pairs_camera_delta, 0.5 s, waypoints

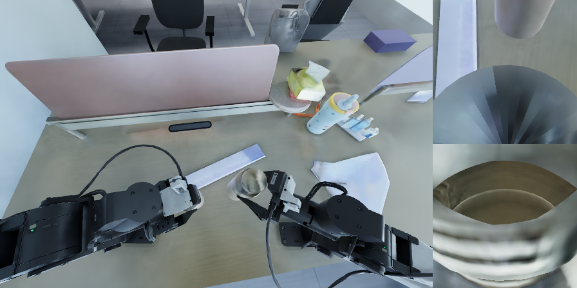R 81 110 367, -85 -29 44, 47 -79 39, 68. L -76 151 383, 59 11 80, 39 83 -40, 60. Camera 578, 1 -44 -90

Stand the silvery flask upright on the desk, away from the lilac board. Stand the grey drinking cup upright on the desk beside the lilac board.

R: position x=-20 y=+121 z=-34 rotation rx=-0.3 ry=-6.3 rz=-18.8 grip=-4 | L: position x=-14 y=+67 z=+4 rotation rx=+0.0 ry=+1.1 rz=+6.3 grip=-4
